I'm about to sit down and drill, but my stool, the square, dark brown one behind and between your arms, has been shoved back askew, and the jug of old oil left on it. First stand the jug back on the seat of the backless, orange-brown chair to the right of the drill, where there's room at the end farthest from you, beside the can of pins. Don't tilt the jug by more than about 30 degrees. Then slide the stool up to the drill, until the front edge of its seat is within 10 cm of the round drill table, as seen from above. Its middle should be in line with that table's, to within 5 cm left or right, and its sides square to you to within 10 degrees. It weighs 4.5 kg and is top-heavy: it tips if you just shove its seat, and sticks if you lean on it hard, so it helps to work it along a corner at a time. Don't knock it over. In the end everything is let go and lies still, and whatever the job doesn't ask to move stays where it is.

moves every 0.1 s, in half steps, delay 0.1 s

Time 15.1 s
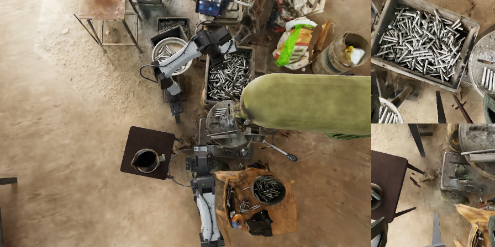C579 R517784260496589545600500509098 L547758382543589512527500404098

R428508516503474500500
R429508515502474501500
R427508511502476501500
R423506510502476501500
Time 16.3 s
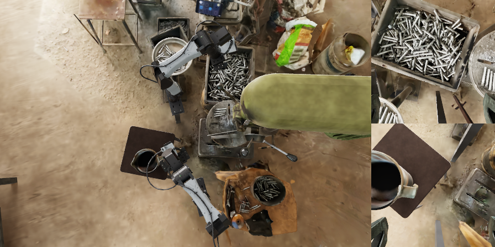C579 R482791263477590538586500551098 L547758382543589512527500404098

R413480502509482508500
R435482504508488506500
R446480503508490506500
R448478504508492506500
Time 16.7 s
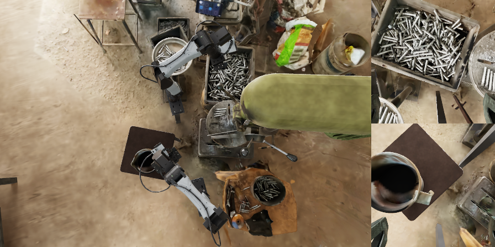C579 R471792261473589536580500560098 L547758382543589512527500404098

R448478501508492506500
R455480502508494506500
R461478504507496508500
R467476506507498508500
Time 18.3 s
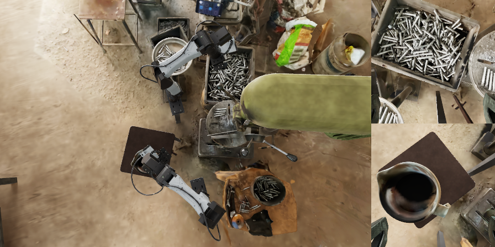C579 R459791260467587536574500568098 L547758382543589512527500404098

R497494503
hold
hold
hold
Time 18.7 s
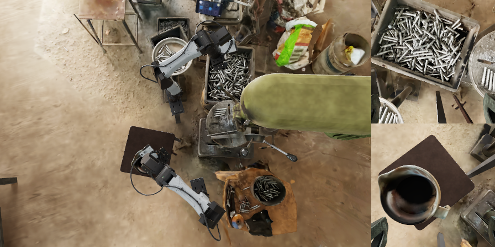C579 R458790260467587537574500567098 L547758382543589512527500404098

hold
R487526510500484503460
R475552521500468503460
R486560512497468497470
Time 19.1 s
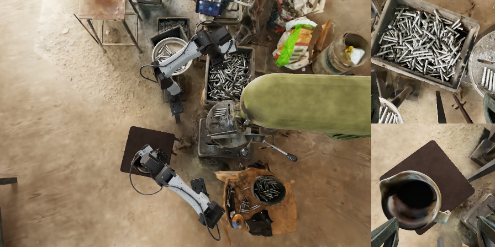C579 R455790263463584539573500569068 L547758382543589512527500404098

R493584502492460491487
R483584505494452495494
R490572500494458495500
R488580496492454494500
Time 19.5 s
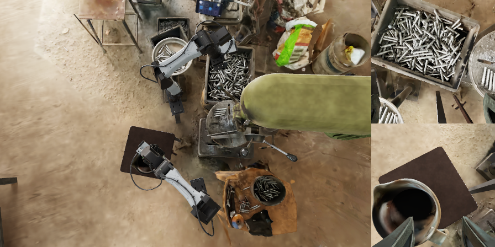C579 R451799268458584534561499579047 L547758382543589512527500404098

R482580501494450498500
R488570498493458497500
R488576496493454497500
R480574502494450501500
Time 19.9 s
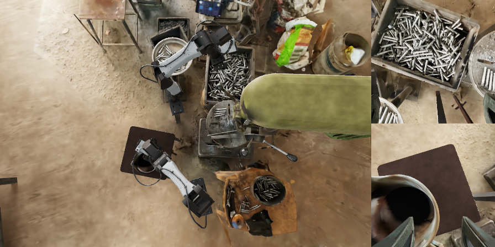C579 R448809271454585525545498589047 L547758382543589512527500404098

R484562500494458501500
R483562499495462503500
R472554506501466508500
R470566509499468507500
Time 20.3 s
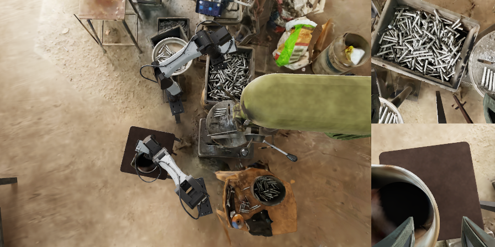C579 R445820273451586516529499596047 L547758382543589512527500404098

R486552499495476503500
R488544496496484505500
R486536499498488506500
R488544496496492505500
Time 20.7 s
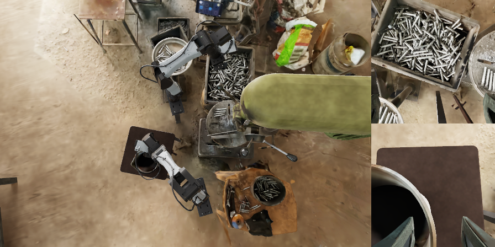C579 R442829274450586512520499598047 L547758382543589512527500404098

R493548489493492502500
R496538489493494502500
R498532486493494502500
R498528486493494502500
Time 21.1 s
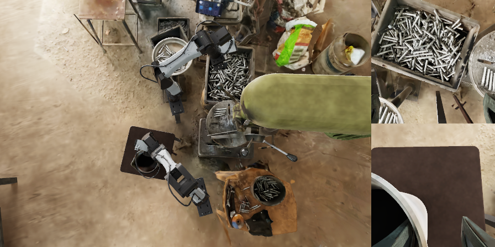C579 R440835276449585512519498598047 L547758382543589512527500404098

R498528486493494502500
R500526487494494501500
R502526488496496502493
R503524490497496500493
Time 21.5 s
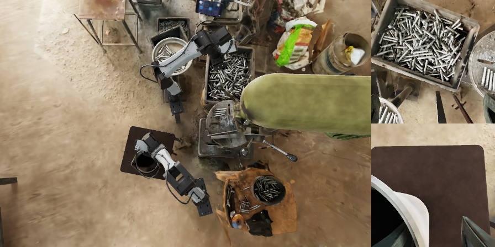C579 R439838275448585510519500598045 L547758382543589512527500404098

R505524491
R509522492
R511520493
R509518495
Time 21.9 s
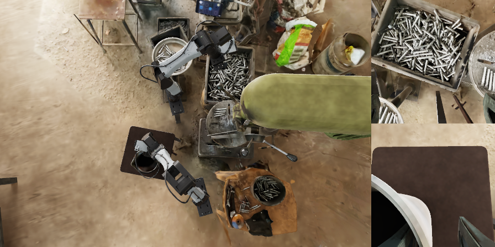C579 R438839275447585509518500598041 L547758382543589512527500404098

R509516495
R511518493
R511516496
R512516494
R511514496
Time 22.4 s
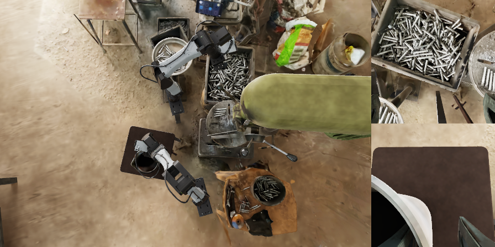C579 R438839275447584509517501599041 L547758382543589512527500404098

R509512495
R508510493
R508506493
R505504494
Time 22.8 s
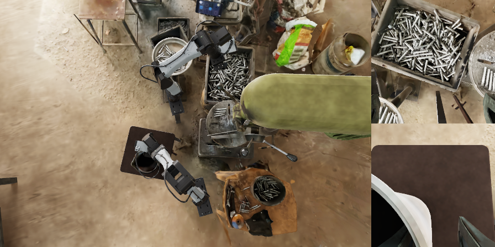C579 R438840275447585509517500599041 L547758382543589512527500404098

R502502494
R501500496
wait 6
R500498497499500502460
R498498499499500502460
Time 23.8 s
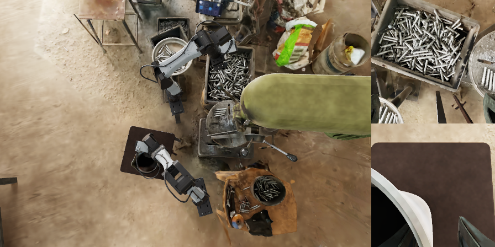C579 R439841273448585507516501599028 L547758382543589512527500404098

R499496507503502500485
R502492517504506501489
R500492516504504501489
R500492516504504501489
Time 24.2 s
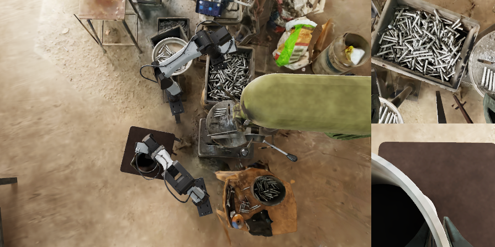C579 R439841272448585505514503599012 L547758382543589512527500404098

R500470516504504501490
R500448516504504501490
R516408515497512497490
R530370514491518498490
R543350514495528506491
R507350526504524524492
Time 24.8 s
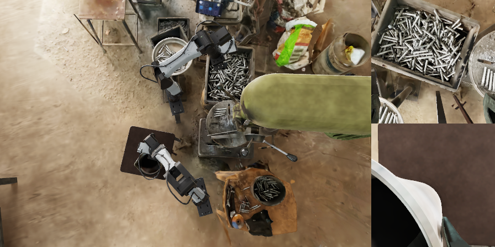C579 R449840268463593499520509597009 L547758382543589512527500404098

R461358536514516537492
R436370538515510543492
R467354522507520542492
R472360516504518539492
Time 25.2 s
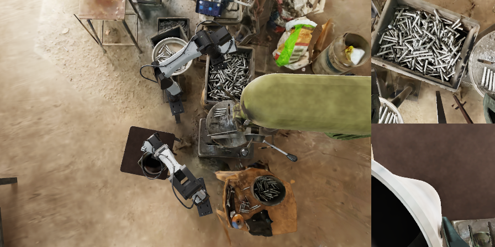C579 R455836269467594503528507596009 L547758382543589512527500404098

R493352515507526539492
R507360511508532537492
R512368507510534536492
R521372506509536533492
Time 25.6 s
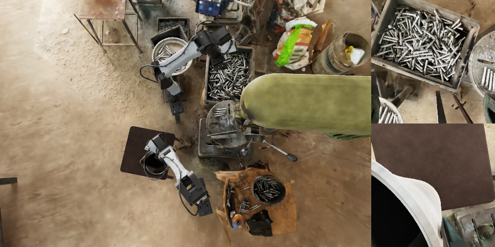C579 R462829269467594507539507592009 L547758382543589512527500404098

R525376504509538533492
R519380508511536534492
R521380509514536534492
R524382512514538534492
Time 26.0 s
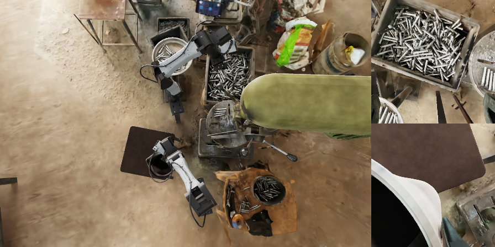C579 R474823266470595513554506584009 L547758382543589512527500404098

R518386512514536534492
R524388512515536533492
R527390511516536531492
R524394512516534531492
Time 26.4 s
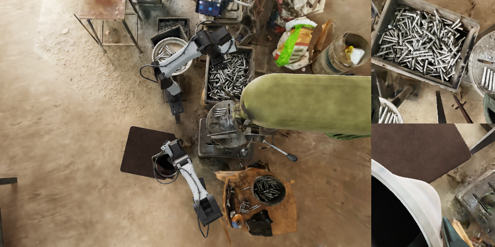C579 R485817264473595519568505573009 L547758382543589512527500404098

R526396513517534529492
R526398516519534531492
R524400514520532529492
R503410518520524529492
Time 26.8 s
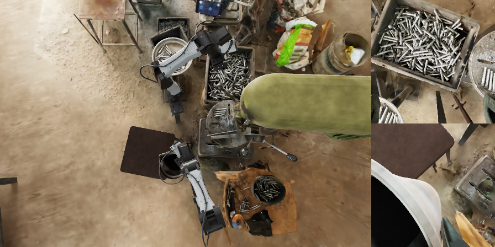C579 R496812262477595523580504560009 L547758382543589512527500404098

R495414519521520528492
R493418518520518529492
R496416515520518529492
R493418518521516528492
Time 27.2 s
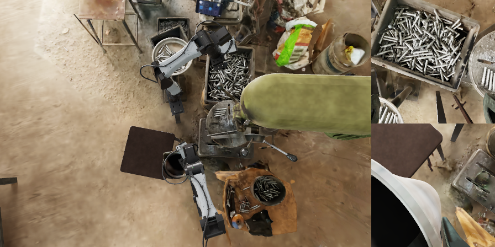C579 R502809261480595526585504552009 L547758382543589512527500404098

R487420520521512528492
R484422523521512528492
R484422523523512526492
R483420525524510527492
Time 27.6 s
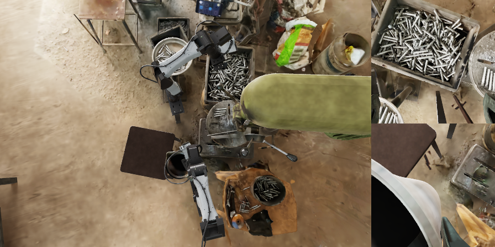C579 R506808260482595526588504547009 L547758382543589512527500404098

R483418525526512526492
R479420527526510526492
R472422526524506527492
R470424527524504527492
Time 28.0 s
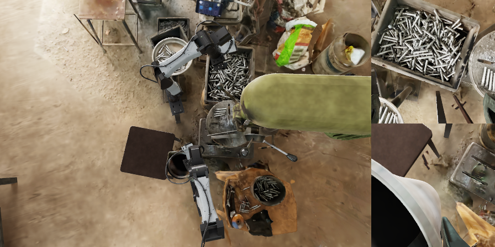C579 R508807260483595527590503544009 L547758382543589512527500404098

R469424526524504527492
R467424528524504527492
R466424526524502527492
R466428526523502526492
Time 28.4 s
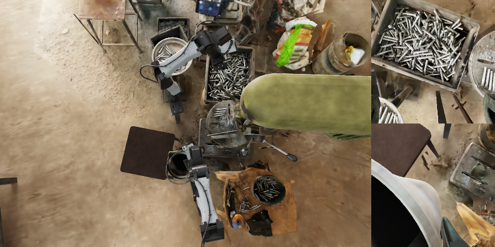C579 R508806260483594528590504543009 L547758382543589512527500404098

R467438525518500522492
R472450521513498518492
R479468514510498513492
R487486507505498509492
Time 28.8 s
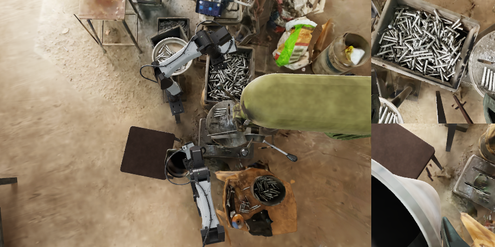C579 R506799262476590536591507542009 L547758382543589512527500404098

R493496502
R496498502
hold
hold
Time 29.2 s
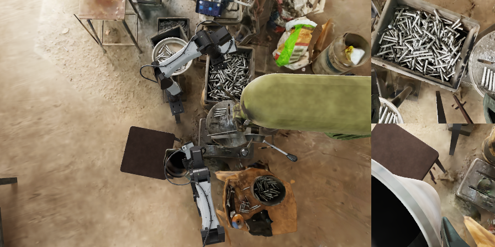C579 R504798262474589536590509542009 L547758382543589512527500404098

hold
hold
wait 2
R530494498500512500492
R559488496500524500492
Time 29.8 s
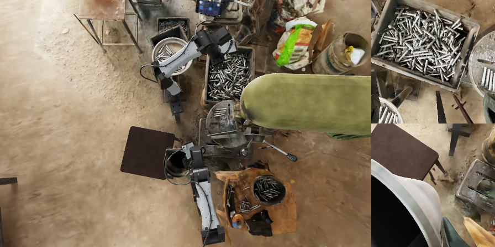C579 R505798263473589537590510542009 L547758382543589512527500404098

R572484496500528497492
R579482497499530494492
R580480500501530496492
R574480500501528496492
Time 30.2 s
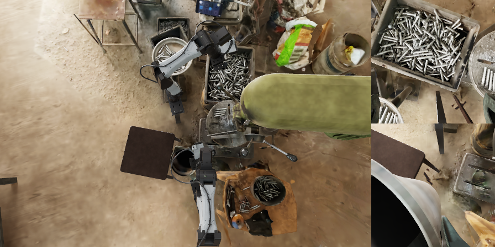C579 R516796262480589541596511524009 L547758382543589512527500404098

R575478499503526497492
R577478497500526497492
R571480495500524497492
R572482494498524499492
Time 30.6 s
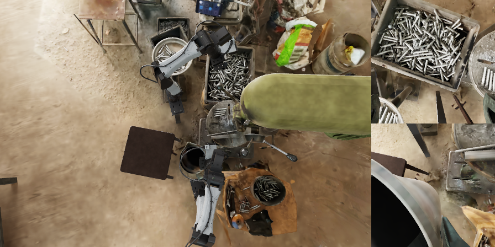C579 R530792262489589545599510504009 L547758382543589512527500404098

R576488489497526500492
R572492486496524499492
R572500481494524501492
R571504472493524502492
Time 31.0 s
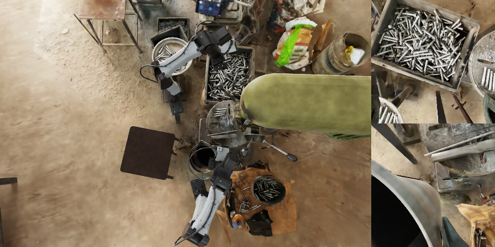C579 R543788260499588548599509486009 L547758382543589512527500404098

R573506466492524504492
R548508479493512502492
R544508477495510503492
R551510469496514505492
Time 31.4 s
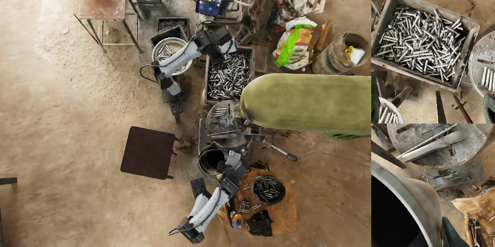C579 R555788254508588547595508470009 L547758382543589512527500404098

R565510460496520505492
R552510470495512503492
R551512469495512503492
R553514466495514506492
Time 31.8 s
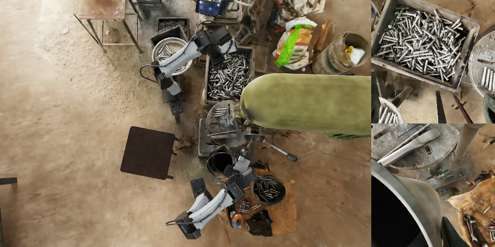C579 R565788248514588545590508457009 L547758382543589512527500404098

R562516458497518507492
R549514468496512505492
R548516466498512506492
R550518463499514507492
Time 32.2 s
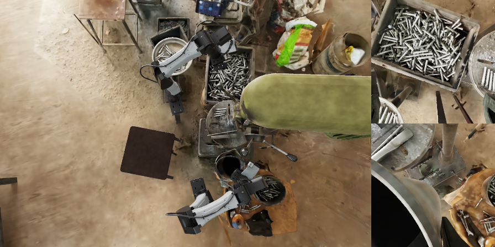C579 R575788241520588543584507446009 L547758382543589512527500404098

R559522455499518507492
R545520467498512506492
R542522464498512506492
R541528456501514508492
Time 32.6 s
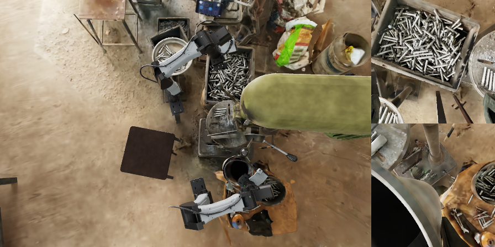C579 R584789234526588540576507436009 L547758382543589512527500404098

R548536446500520510492
R537532460498512509492
R534534461498512509492
R532538454500514510492
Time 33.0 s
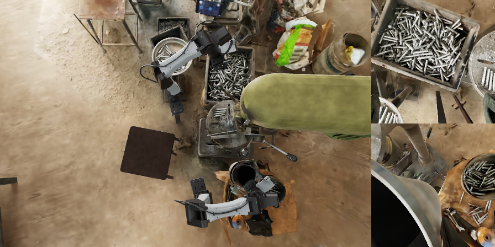C579 R592792226530588536568507427009 L547758382543589512527500404098

R542544444501520508492
R532538457501514508492
R527542457501514508492
R526546454501514511492
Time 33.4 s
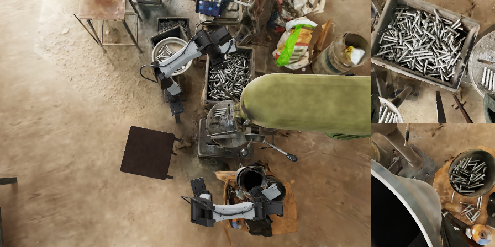C579 R600796217536588532558506419009 L547758382543589512527500404098

R535552446503518512492
R527544457501514511492
R527540457502516510492
R532538454504518508492
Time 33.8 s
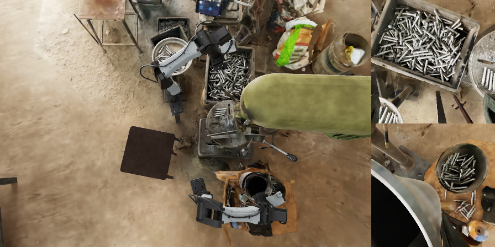C579 R606801208537588528549507413009 L547758382543589512527500404098

R541540446504522508492
R532534457504518508492
R531532455502520507492
R530538453504522508492
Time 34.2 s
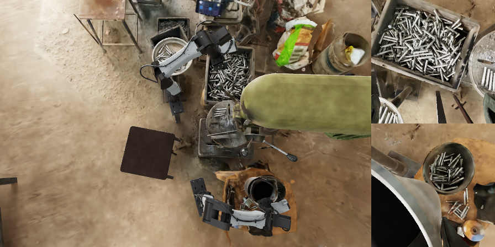C579 R614805200541588524540507409009 L547758382543589512527500404098

R539544444504524508492
R529538454504520508492
R529536451502520507492
R533536449502522507492
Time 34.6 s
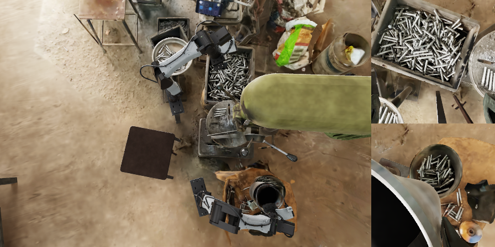C579 R620810191543588520529508405009 L547758382543589512527500404098

R542542441504526508492
R530534453502522507492
R530532450501524506492
R533534447502524507492
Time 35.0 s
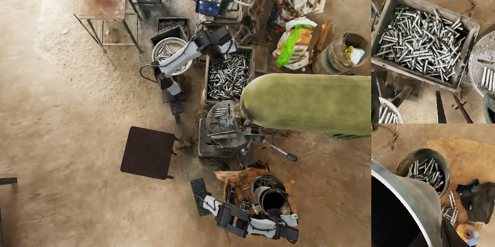C579 R627814183544588516518509402009 L547758382543589512527500404098

R542540439502528507492
R532534451501522506492
R530530447499524504492
R532530444501526506492
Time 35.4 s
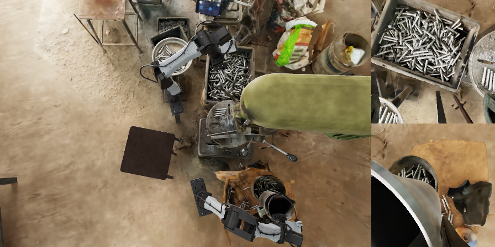C579 R634819175545588511506509401009 L547758382543589512527500404098

R543536437502528504492
R533530447500524503492
R532528444497524503492
R533526439499526504492
